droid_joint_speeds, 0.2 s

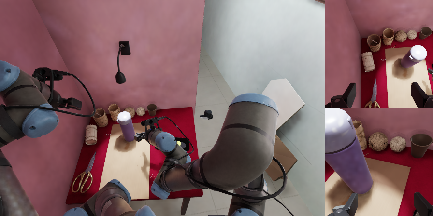R joints -27 -108 -134 16 69 30, 464 94 128, 64 40 -66, 44 -89 -11, 87. L joints -45 -53 -110 -85 72 41, 372 363 434, 49 2 -87, 1 -100 -2, 88. Camera -88 -32 937, 67 3 -74, 1 -100 -3

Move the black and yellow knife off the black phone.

[0.00, 0.35, 0.40, -1.95, -0.20, 1.62, 0.00, 0.00, 0.00, 0.00, 0.00, 0.00, 0.00, 0.00]
